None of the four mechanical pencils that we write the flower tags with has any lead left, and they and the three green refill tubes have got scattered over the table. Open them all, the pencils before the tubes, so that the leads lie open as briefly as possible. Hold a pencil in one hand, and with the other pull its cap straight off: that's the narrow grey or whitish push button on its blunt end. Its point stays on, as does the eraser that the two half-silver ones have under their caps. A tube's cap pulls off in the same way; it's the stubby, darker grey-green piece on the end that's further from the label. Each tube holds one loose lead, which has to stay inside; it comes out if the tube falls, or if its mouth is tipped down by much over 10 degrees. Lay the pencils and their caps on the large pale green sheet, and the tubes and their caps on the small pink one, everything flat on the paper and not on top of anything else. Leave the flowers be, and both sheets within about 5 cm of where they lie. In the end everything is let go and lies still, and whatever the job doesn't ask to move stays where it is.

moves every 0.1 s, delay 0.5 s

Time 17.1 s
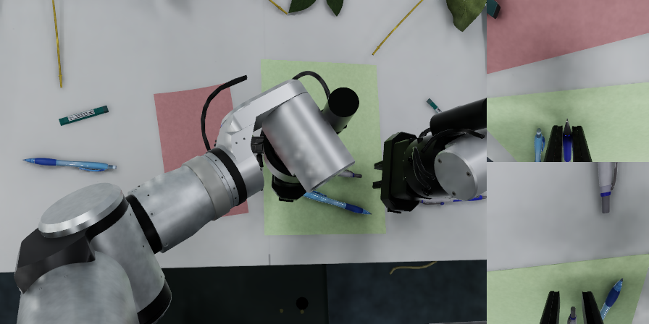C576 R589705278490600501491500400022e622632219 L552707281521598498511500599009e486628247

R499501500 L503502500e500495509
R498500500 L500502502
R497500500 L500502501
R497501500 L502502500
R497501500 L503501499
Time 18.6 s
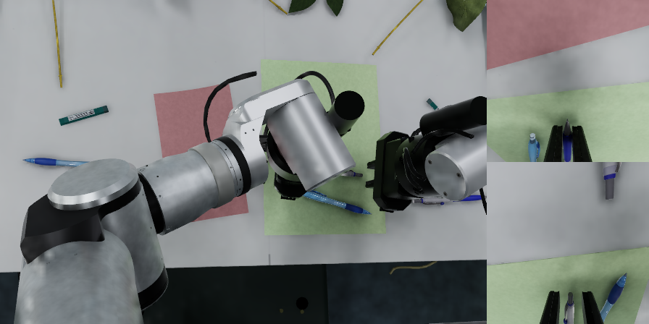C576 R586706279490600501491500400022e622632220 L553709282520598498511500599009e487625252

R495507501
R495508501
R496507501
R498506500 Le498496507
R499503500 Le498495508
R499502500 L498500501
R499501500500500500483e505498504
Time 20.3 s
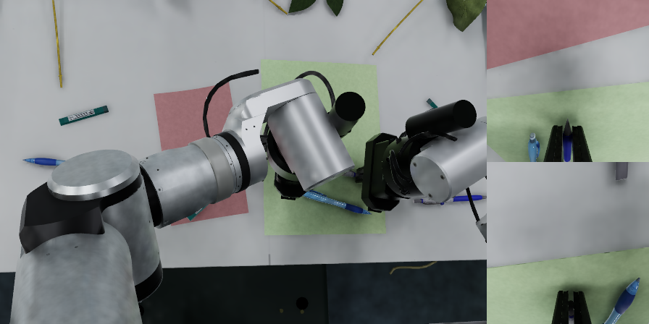C576 R584711279490599501489500401005e621632221 L553709282521598498511500599009e486624254

R504500500
R505500500 Le499496507
R505500500 Le499495507
R505500500
R505500499
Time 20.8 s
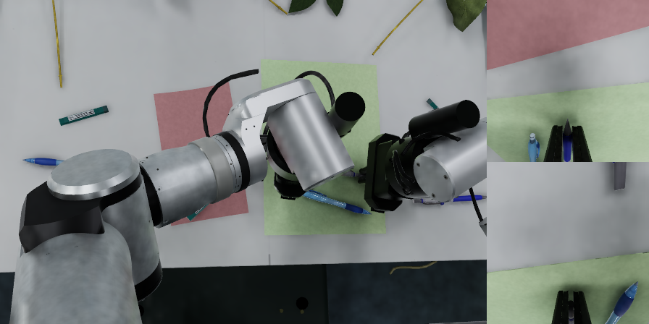C576 R585711279490599501489500401005e621632221 L553709282520598498511500599009e486624254

R503500499
R503500500
R504499500
R505500500
R503500500
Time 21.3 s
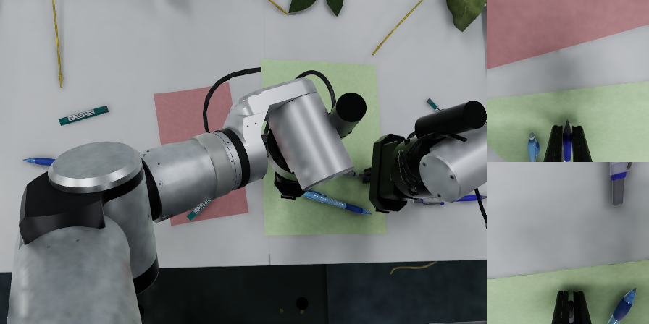C576 R587711278490599501489500401005e623632221 L553709282520598498512499599009e486623256

R502500500 Le500496506
R503500499 Le500495507
R504500500
R503500500
R503500500
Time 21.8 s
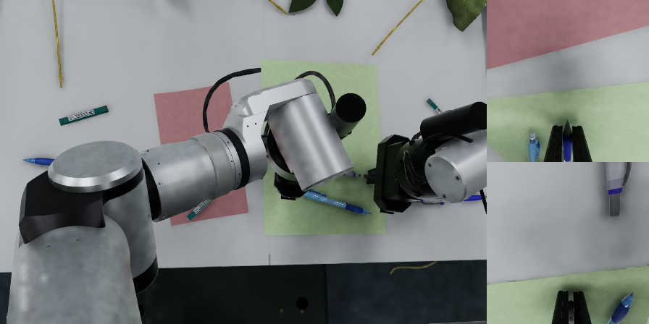C576 R589711278490599501489500401005e624631220 L553709282521598498511500599009e486623256

R503500500
R502500500 L500501499
L500502500
R500501500 L500503500
L500503500
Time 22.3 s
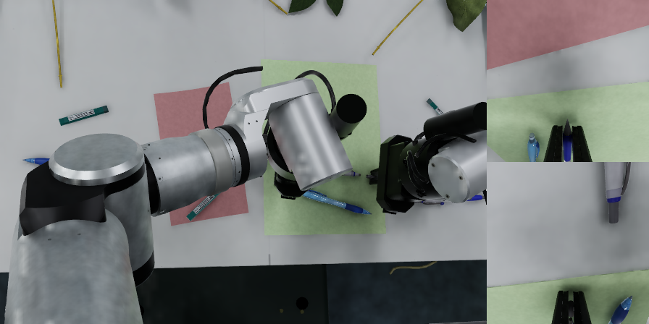C576 R590711278490599501489500401005e624631220 L553709282520598498511499599009e486622257

L501503499
L500503499
L500502499e501497504
Le501497504
hold
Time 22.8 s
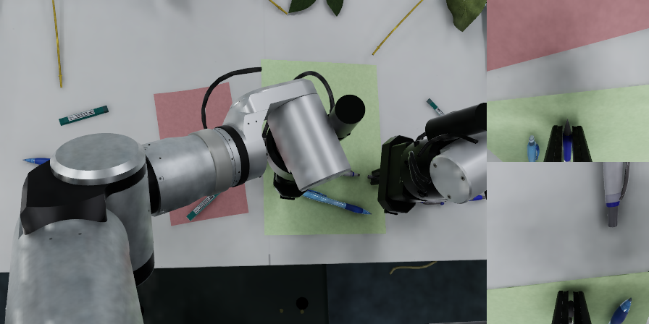C576 R591711278490599501489500401005e625631220 L553709282520598498511500599009e486622258

hold
hold
R500501500500500500517 L500500500500499500512
R500501500500500500517 L500500500500499500512
R500500500500500500511 L500500500500500500508
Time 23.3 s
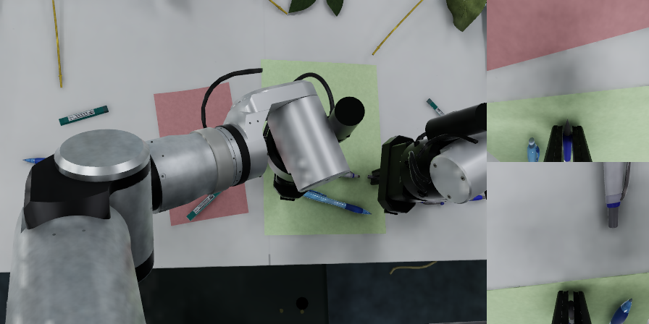C576 R591711278490599501489500401005e625631220 L554710282521598498511500599009e486621258

hold
hold
hold
hold
R501492500 L500492500
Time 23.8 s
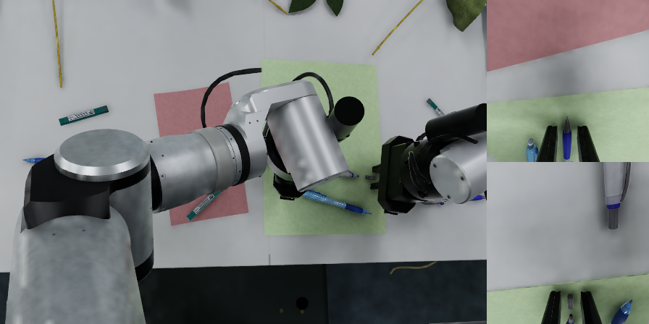C576 R591711278490599501489500401020e625631220 L553710282521598498511500599020e486621258

R503483500 L500484501500500499500
R519477497 L495477509500500497500
R533475495 L490474516
R537479494500499498500 L488476517500499498500
R531482495 L492479514500500497500
R523488495500499498500 L492489512
R518492496 L493496512500500498500
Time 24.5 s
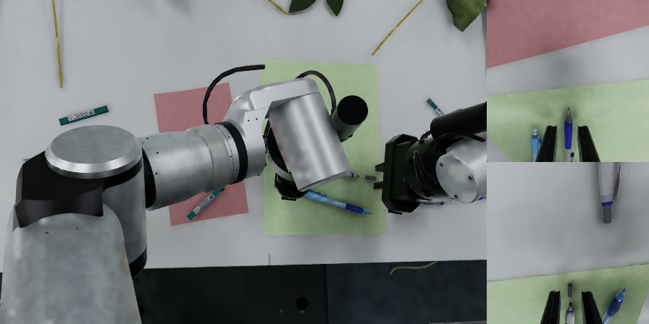C576 R591706278489599501490500401021e627630219 L553706282522598498511500599021e484620259

R514494497499498499500 L493499511500500497500
R515495497 L491500512
R516497498500499498500e503497495 L494501506
R516498497500499498500e503498495 L498500502
R514499497500499498500
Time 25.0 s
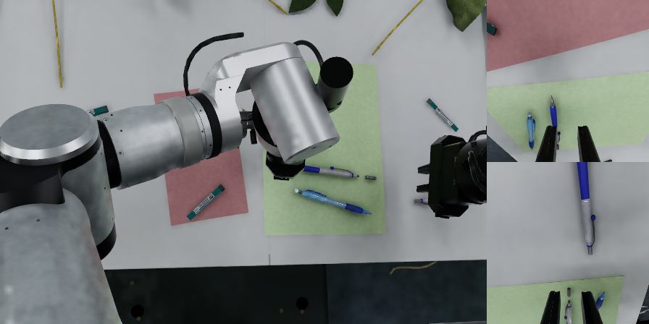C576 R605697276491600501492501400021e636625215 L548697288525597497511500599021e476616262

R515499497
R515500497500499499500
R516501497500498499500
R516503497
R516504497499499498500
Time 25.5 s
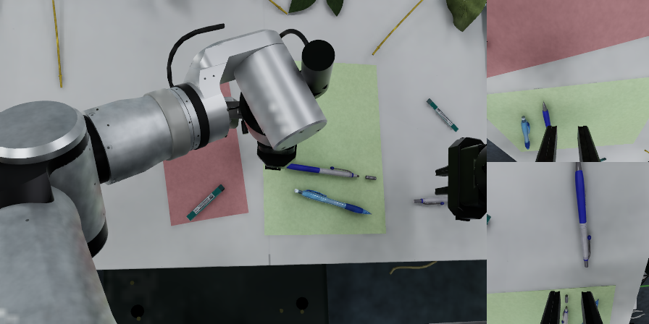C576 R612696275493600501495500400021e639623214 L546697292527596497511500599021e474616263

R515504497
R515504498500499499500
R515504497500499499500
R516505496500499498500
R515505497
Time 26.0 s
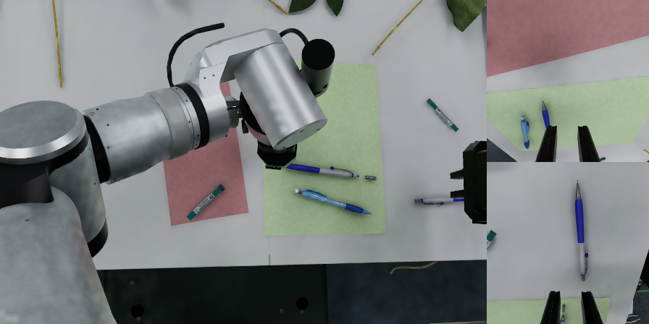C576 R619696274495600500498500400021e642621212 L546697292527596498511499599021e474616263

R515504497500499499500
R510502498
R510503498500499499500
R510503498
R510503497
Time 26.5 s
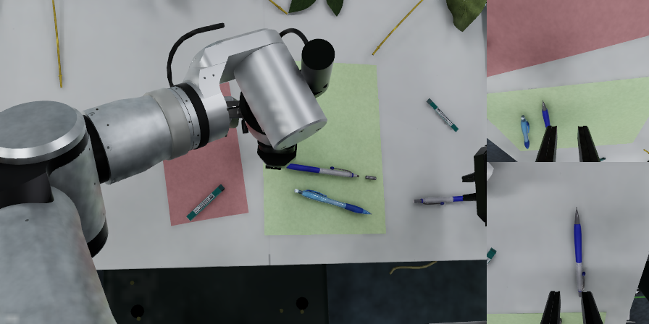C576 R625698273497600500501500400021e644619211 L546697292527596497511500599021e474616263

R510503498499500499500
R509503498
R509502499500499499500
R508502499
R508502498e498501497
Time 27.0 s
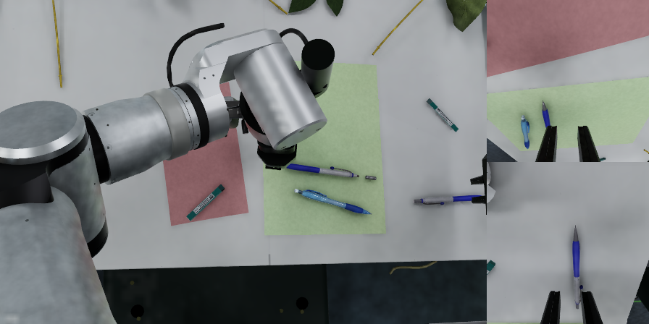C576 R630699272498600501504501400021e646618211 L546697292527596497511500599021e474616263

R507502499
R505502498500500499500
R505502498
R504502499
R505501499
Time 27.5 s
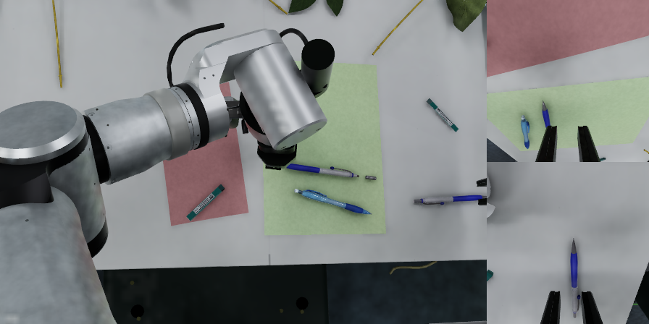C576 R634700272499600500506500400021e646617210 L546697292527596497511500599021e474616263

R504501499
R505501499
R504501499
R505501499
R504501499
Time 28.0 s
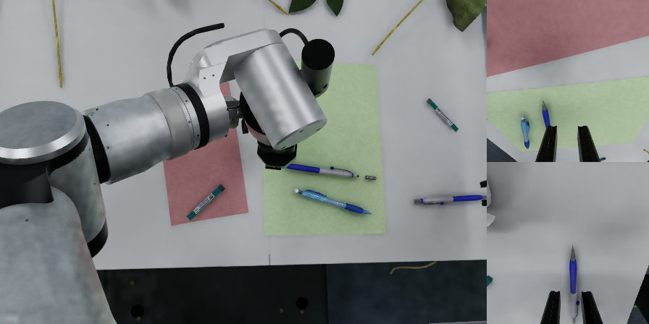C576 R635701271499600500506500400021e646617210 L546697292527596497511500599021e474616263

R505501498
R504501499
R505501499
R504501499
R504501499
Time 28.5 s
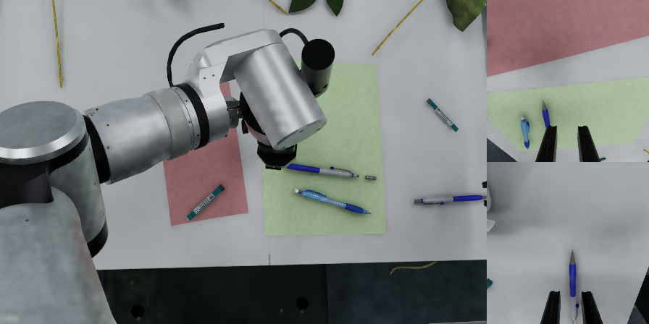C576 R637701271499600500506500400021e646617210 L546697292527596497511500599021e474616263

R504501499
R504501499500500499500
R503500499
R503500499
hold
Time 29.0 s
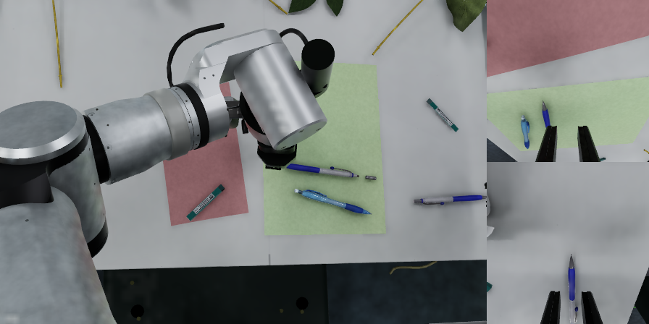C576 R638702271499600500506500400021e647617210 L546697292527596497511500599021e474616263

hold
R501505500
R501509500
R498511500
R498511500
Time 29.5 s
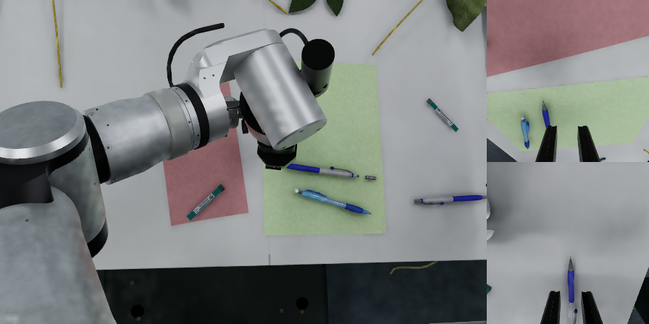C576 R639702271500600500506500400021e647617210 L546697292527596497511500599021e474616263

R498511500
R498511500
R498511500
R498511500
R498509500
R498507500
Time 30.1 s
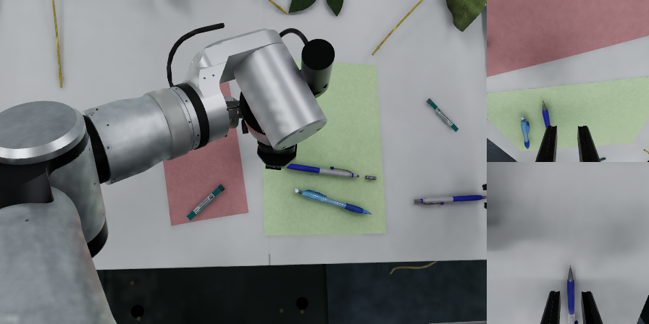C576 R640706271500600500506500400021e646618210 L546697292527596497511500599021e474616263

R498504500
R498503500
R498502501500499500487
R498501501500499500487
R498500500500500501493
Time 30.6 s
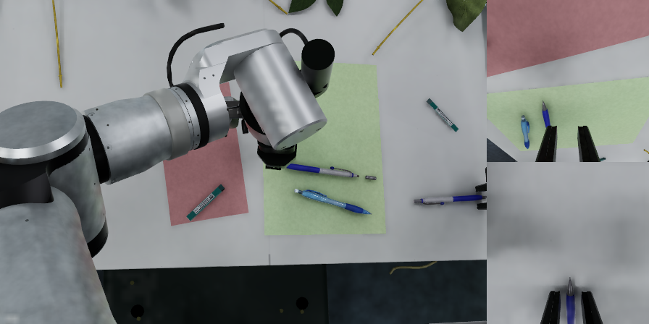C576 R640711270500600500506500400021e644619212 L546697292527596497511500599021e474616263

R499501500
hold
hold
R498492500
R496484501
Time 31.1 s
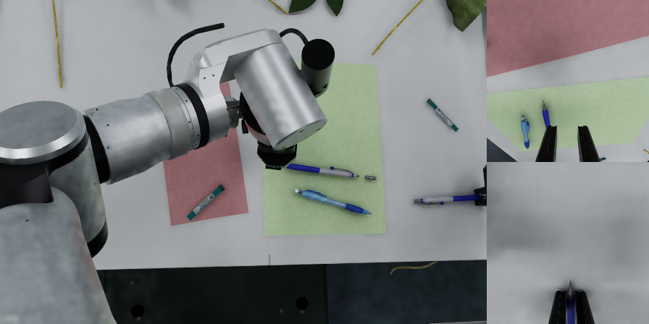C576 R639712271500600500507500400009e644620212 L546697292527596497511500599021e474616263

R484477506
R471474510
R467476512
R470480511501500500500
R479486508500501500500e491508504
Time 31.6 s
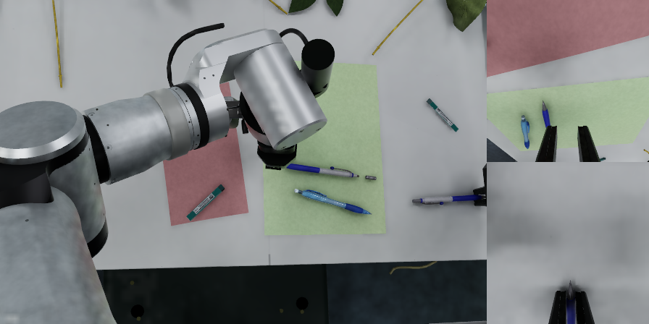C576 R638710271500600500507500400009e644620212 L546697292527596497511500599021e474616263

R484490506e491507503
R492494504
R497497502
hold
hold
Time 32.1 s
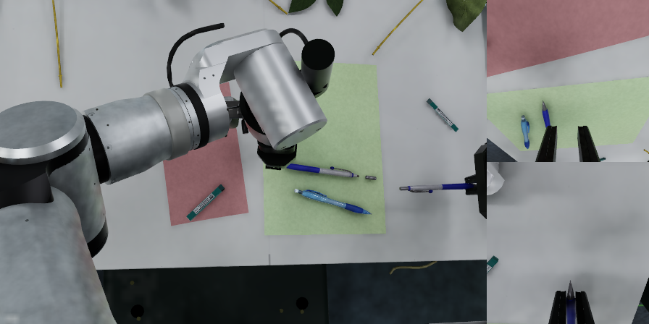C576 R626699274501600500505500400009e643620213 L546697292527596497511500599021e474616263

R495501502500501500500
R489502503
R485503504500501500500
R485503504500502500500
R486503504
R486503504499501501500
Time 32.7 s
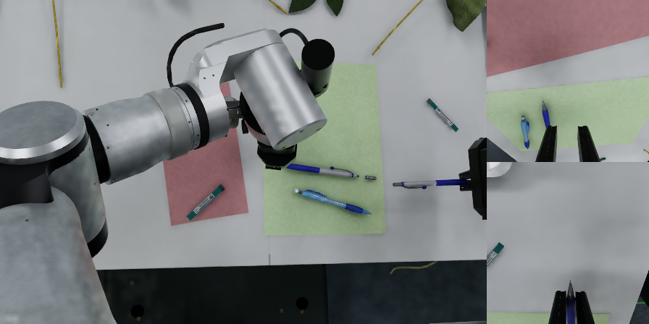C576 R623697276500600500505500400009e640622214 L546697292527596497511500599021e474616263

R486503504499502501500
R485503504
R485504503500501500500
R485504504500502500500
R485503504
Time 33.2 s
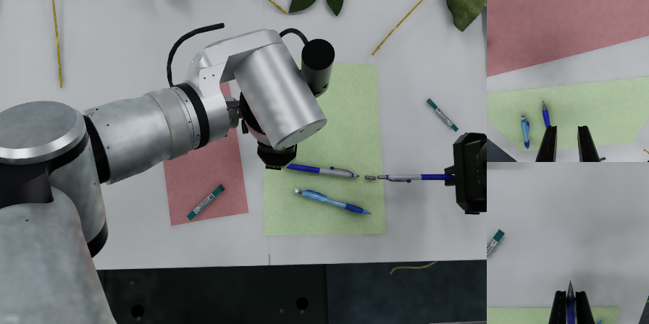C576 R617699278500600500502500400009e637625216 L546697292527596497511500599021e474616263

R486503504500501500500
R486503504500502500500
R485503503
R485503504499501500500
R486503504499501500500
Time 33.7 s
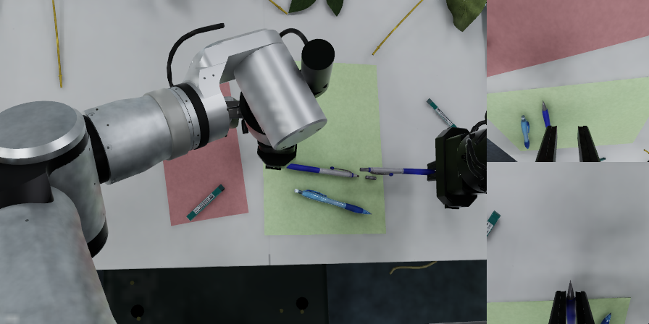C576 R610700280500600500498500400009e633627219 L546697292527596497511500599021e474616263

R485503504500502501500
R485503503
R485503504500501500500
R486503505500502500500
R485503504
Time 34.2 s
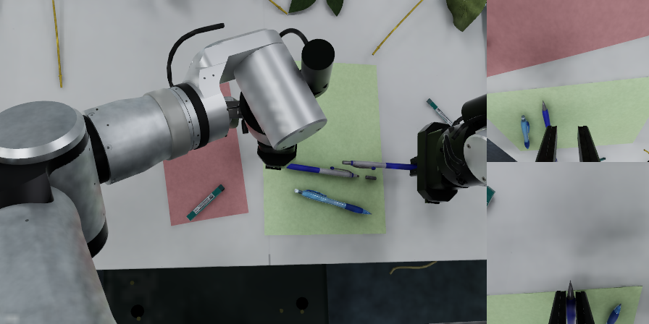C576 R603702282501600500496500400009e628630222 L546697292527596497511500599021e474616263

R486503504
R491502502500501500500
R492502502 L502503500
R491502502e499499507 L504506499
R490502503e500499508 L504507499
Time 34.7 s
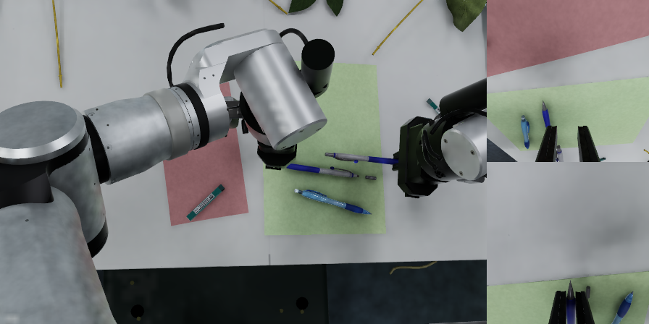C576 R596703284500600501492501400009e623631224 L546697292527596497511500599021e475616263

R493502503500500500500 L503507499
R493502502 L503507499
R492502502 L503506499
R493502502 L503506499
R494503502 L502505499
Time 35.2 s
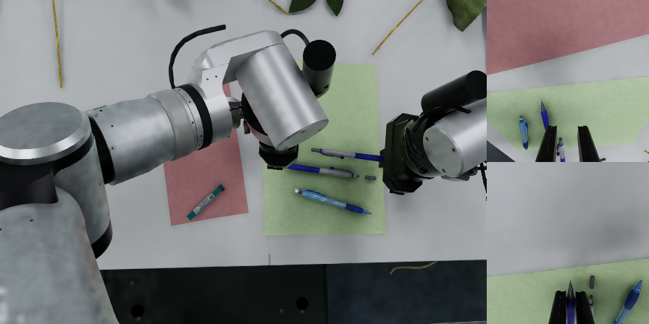C576 R591704285500600501490501400009e620632227 L547698292528596498511500599021e476616263

R494503502 L502505499
R495503502e502498507 L502505499
R496502501e503498507 L502504499
R498502501 L501504499
R497502501 L501504500
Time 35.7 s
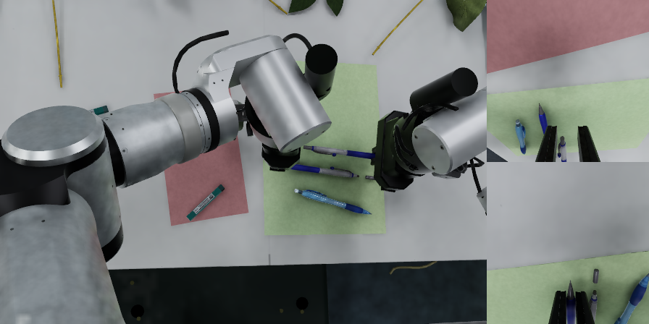C576 R588705286500600500490501400009e619632229 L548701292528596497511500599021e478617262

R497502501 L501503499
R497502501 L501502499
R498502501 L501503500
R498502501 L501503500
R498502500 L501503499
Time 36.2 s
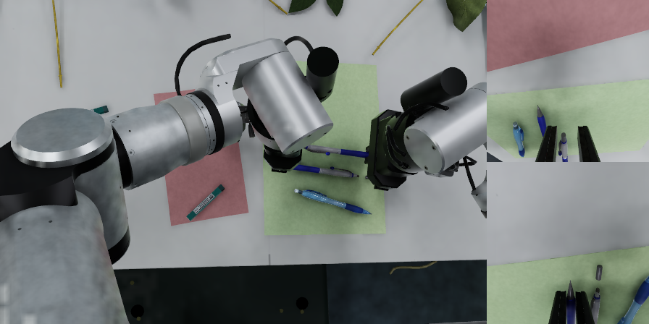C576 R586706287500600500490501400009e619632230 L549703292528596497511500599021e480618262

R497502500e503498505 L501503499
R497502501e503498506 L501503499
R500502501 L501503499
R499502501 L501502500
R498502500 L501503500
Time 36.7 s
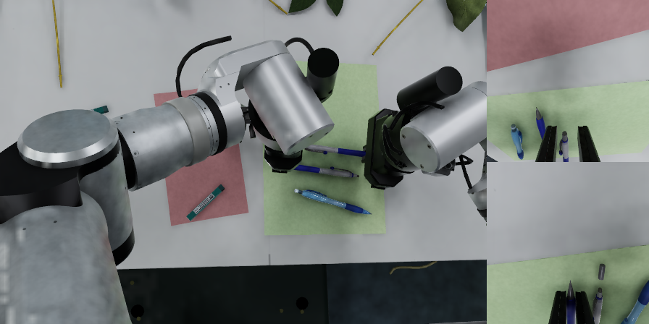C576 R585707287500600501490501400009e618632231 L550704291528596497511500599021e481618262

R498502501 L501503500
R498502500 L501502499
R498501500
hold
hold
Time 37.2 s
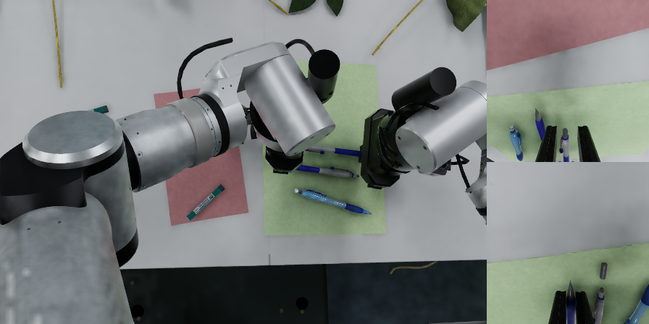C576 R584708288500600501490501400009e619631232 L551705291528596497511500599021e482618262

hold
hold
L502503499
L504505499500499500500
L505507498
